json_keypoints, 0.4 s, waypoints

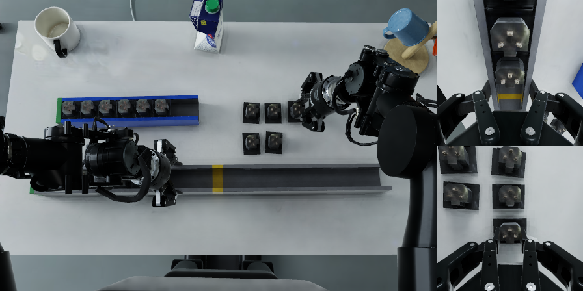R 442 -212 34, 11 26 -96, 99 -1 11, 32. L 273 82 55, 0 -31 -95, 100 -1 0, 62. Camera 149 -1 904, 23 -1 -97, -1 -100 1
{"right": {"points": [429.3, -242.5, 149.3, 416.3, -211.4, 31.2, 468.3, -212.1, 36.8]}, "left": {"points": [273.3, 119.4, 169.1, 314.1, 82.2, 54.9, 231.7, 82.6, 55.0]}}

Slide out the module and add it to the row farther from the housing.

{"right": {"points": [428.7, -240.7, 143.9, 408.4, -209.5, 25.1, 474.0, -210.4, 32.0]}, "left": {"points": [273.3, 119.5, 169.3, 310.5, 82.4, 55.0, 235.2, 82.8, 55.2]}}
